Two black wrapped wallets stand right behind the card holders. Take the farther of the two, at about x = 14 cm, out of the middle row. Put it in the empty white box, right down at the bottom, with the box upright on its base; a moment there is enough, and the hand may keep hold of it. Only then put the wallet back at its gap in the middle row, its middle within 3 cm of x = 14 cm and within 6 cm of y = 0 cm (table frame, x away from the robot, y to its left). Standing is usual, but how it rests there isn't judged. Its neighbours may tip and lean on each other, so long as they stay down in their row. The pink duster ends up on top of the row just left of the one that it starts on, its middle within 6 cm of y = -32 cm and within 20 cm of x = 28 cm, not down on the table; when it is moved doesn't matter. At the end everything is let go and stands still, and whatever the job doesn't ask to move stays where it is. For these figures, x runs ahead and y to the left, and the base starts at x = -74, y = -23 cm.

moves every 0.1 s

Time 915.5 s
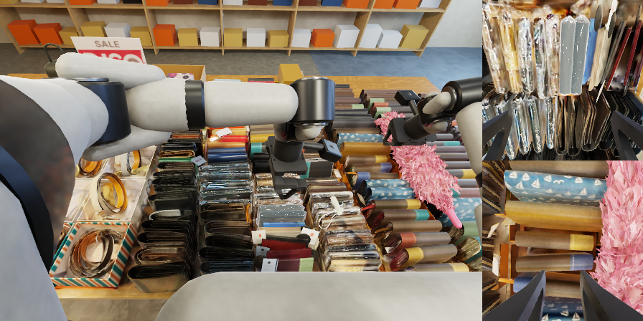C547 R612614375498589546600500505030e603575276 L527608334500600500505500400089e459537305

R500498500500500500505
R500498500500500500505
R500498501500500500505
R500499500500500500505
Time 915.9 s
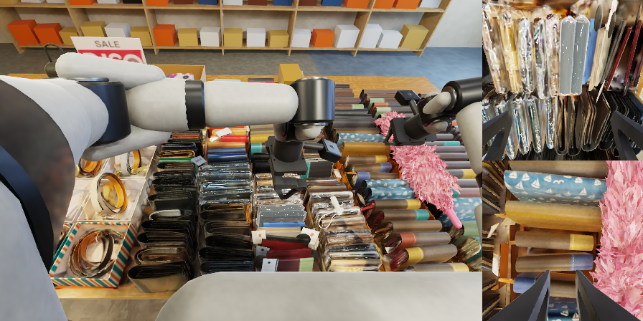C547 R612614375498589546600500504023e603575276 L527608334500600500505500400089e459537305

R500499500500500500505
R500499500500500500505
R500499500500500500505
R500499500500500500505
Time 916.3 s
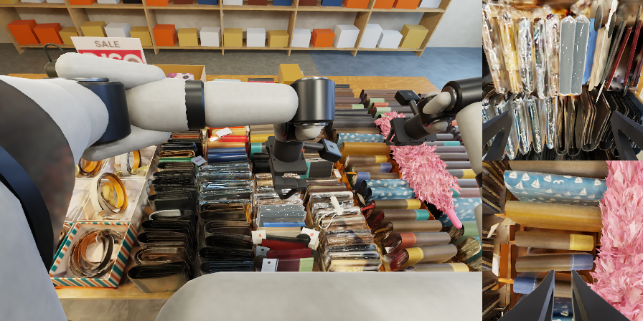C547 R612614375498589546600500504014e603575276 L527608334500600500505500400089e459537305

R500499500500500500505
R500499500500500500505
R500499500500500500505
R500499500500500500505
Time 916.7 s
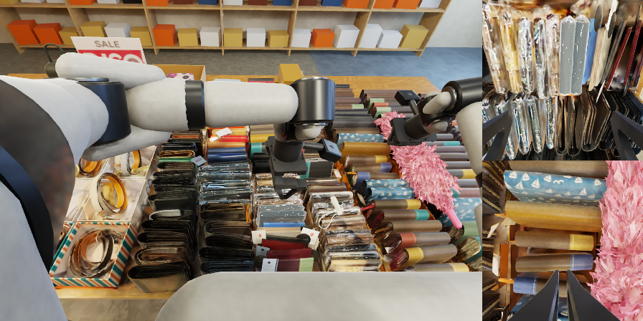C547 R612614375498589546600500504006e603575276 L527608334500600500505500400089e459537305

R500499500500500500505
R500499500500500500505
R500499500500500500505
R500499500500500500505
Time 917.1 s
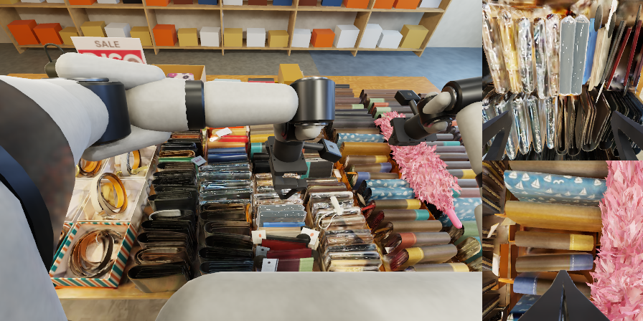C547 R612614375498589546600500504000e603575276 L527608334500600500505500400089e459537305

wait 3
R506491498500500500540
R512483497500500500540
R526479493500502500540
R536476492500504500540
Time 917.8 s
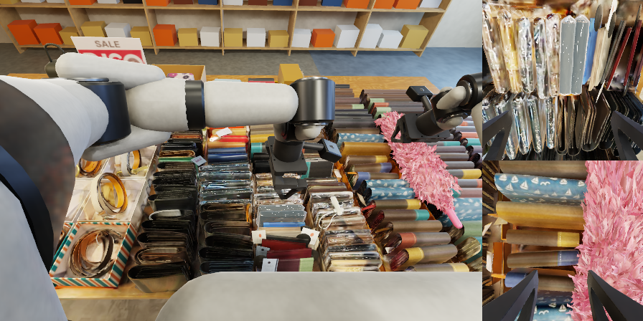C547 R619608373500588547600499502051e606572275 L527608334500600500505500400089e459537305

R541487490499506500540
R540496490498507501530
R529499493499505501514
R519498496500503501505e509487496
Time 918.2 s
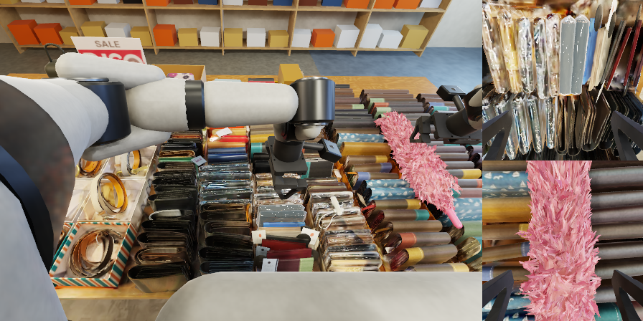C547 R633607370503589545600500494089e610567274 L527608334500600500505500400089e459537305

R508498499e507490497
R505498499
hold
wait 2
R496507501
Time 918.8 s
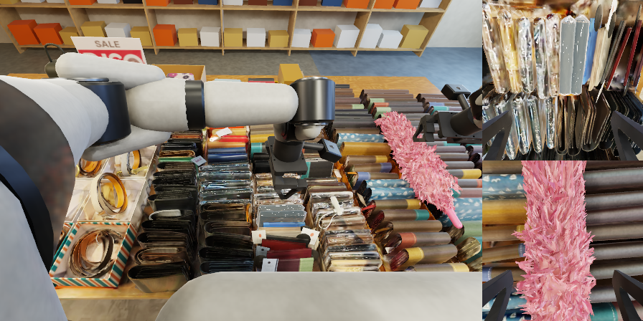C547 R635606370503589545600500493089e611566273 L527608334500600500505500400089e459537305

R493515501
R494524501
R494533500
R498534499
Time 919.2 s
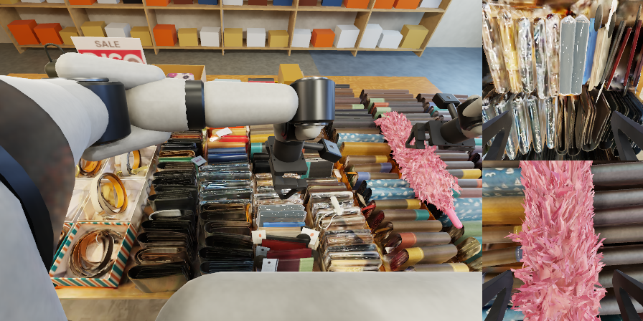C547 R634615370503589546600500494089e610569273 L527608334500600500505500400089e459537305

R499532499e498504498
R498525500e499501499
R498519499
R501508500500500500495
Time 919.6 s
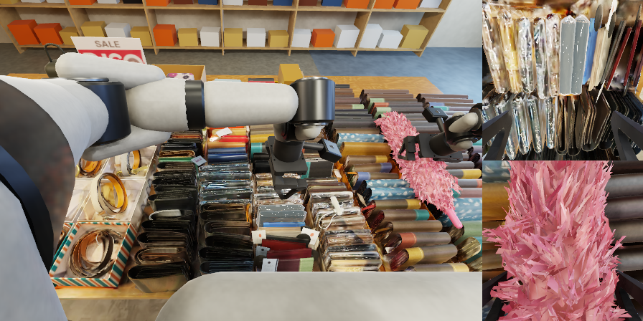C547 R634624370503589545600500493089e609570272 L527608334500600500505500400089e459537305

R499503500500499500495
R498501500500499501490
R498500501500500501490
R498500500500500501490
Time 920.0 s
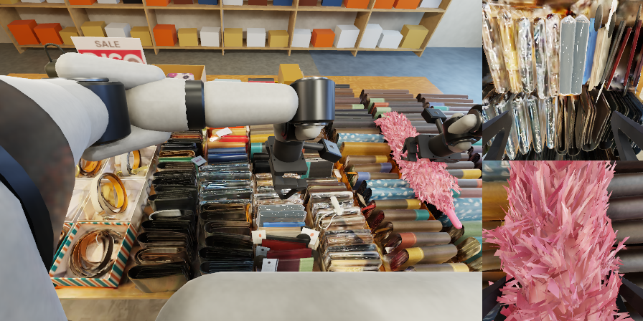C547 R633625371503589545600500494075e609570272 L527608334500600500505500400089e459537305

R499500499500500501490
R499500499500500500490
R499499500500500500490
R499500500500500500490
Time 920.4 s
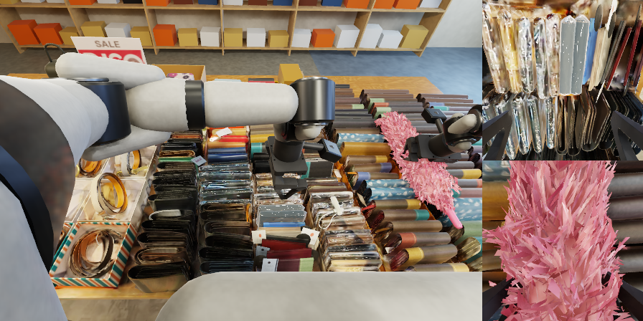C547 R633625371503589545600500494069e609570272 L527608334500600500505500400089e459537305

R500499500500500500495
R500499499500500500495
R500499500500500500495
R500500500500500500505
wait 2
R500489500
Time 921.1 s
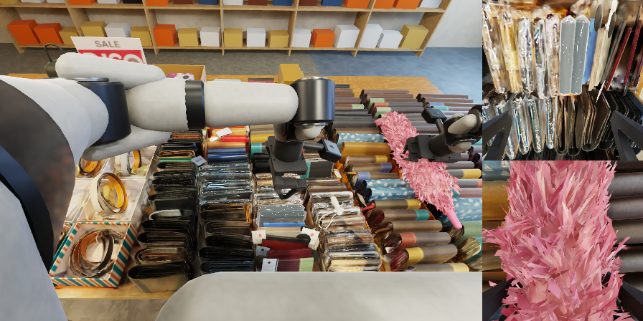C547 R633625370503589545600500494069e609570272 L527608334500600500505500400089e459537305

R500479500
R490467501500499500500
R480460502501497500500
R461469504502494500500
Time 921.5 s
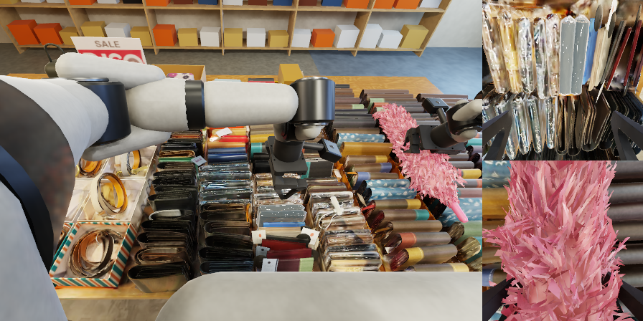C547 R629616370501590544600501496069e610570272 L527608334500600500505500400089e459537305

R448484502501493499500
R452507501500494501500
R461524499499495502500e492512498
R484526498e499504496
